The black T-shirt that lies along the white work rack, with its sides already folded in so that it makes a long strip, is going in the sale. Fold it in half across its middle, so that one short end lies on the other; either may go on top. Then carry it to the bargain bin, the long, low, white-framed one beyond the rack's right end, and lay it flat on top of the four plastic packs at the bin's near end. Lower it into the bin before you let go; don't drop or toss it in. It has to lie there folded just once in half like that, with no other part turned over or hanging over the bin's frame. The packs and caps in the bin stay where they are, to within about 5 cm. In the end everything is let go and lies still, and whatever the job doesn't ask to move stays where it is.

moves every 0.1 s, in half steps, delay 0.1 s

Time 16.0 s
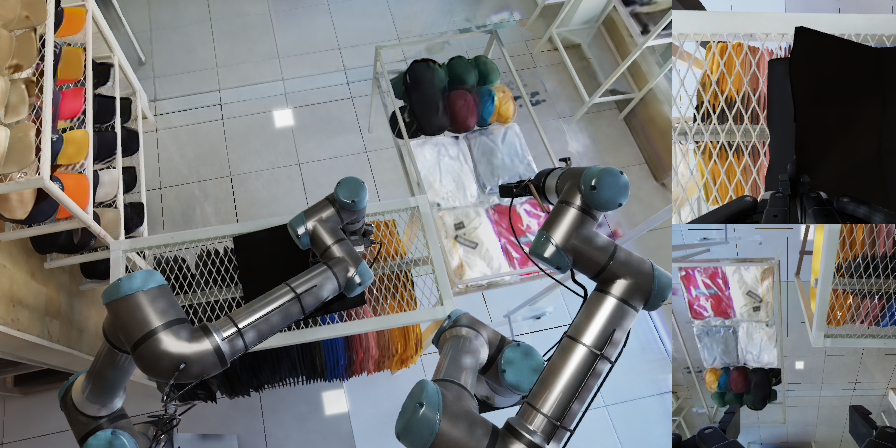C567 R602751383491587548402499482088 L509827374499600500401499483010

L630656463
L605630468
L574592475
L548556482
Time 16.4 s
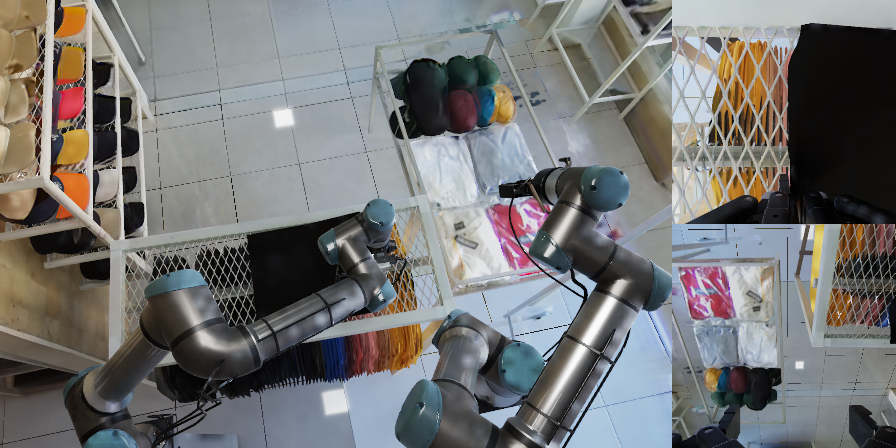C567 R602751383491587548402499482088 L524845371500600500402500483010

L528530489
L516514493
L510506495
L506502496
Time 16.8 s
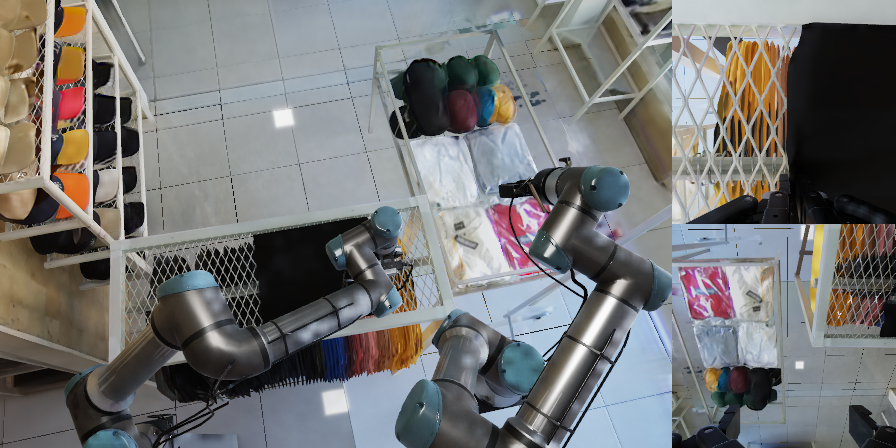C567 R602751383491587548402499482088 L528851369500600500402500483010

L505500498
L503500497
hold
hold
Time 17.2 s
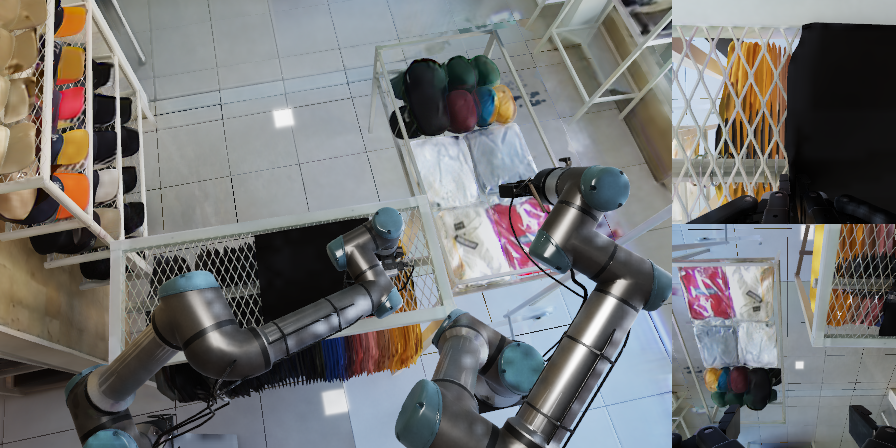C567 R602751383491587548402499482088 L529851369500600500402500483010

hold
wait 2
L497486501500500500540
L497474501500500500540
L497462501500500500540
